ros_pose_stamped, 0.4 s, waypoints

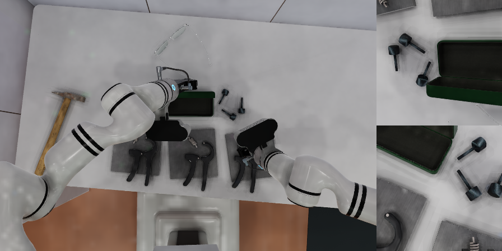R 301 -179 50, 25 12 -96, 42 -91 -1, 23. L 471 -5 120, 33 -33 -88, 8 94 -32, 0. Camera 303 -5 868, 6 0 -100, -2 -100 0
right_pose: {position: {x: 0.3007, y: -0.1795, z: 0.0505}, orientation: {x: -0.968, y: -0.211, z: -0.134, w: 0.032}}
right_gripper: {position: 0.0227}
left_pose: {position: {x: 0.4705, y: -0.0054, z: 0.1202}, orientation: {x: 0.010, y: 0.971, z: -0.168, w: 0.172}}
left_gripper: {position: 0.0000}

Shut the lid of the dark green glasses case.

right_pose: {position: {x: 0.2978, y: -0.1833, z: 0.0818}, orientation: {x: -0.968, y: -0.211, z: -0.135, w: 0.031}}
right_gripper: {position: 0.0238}
left_pose: {position: {x: 0.4714, y: -0.0060, z: 0.1210}, orientation: {x: 0.009, y: 0.970, z: -0.169, w: 0.172}}
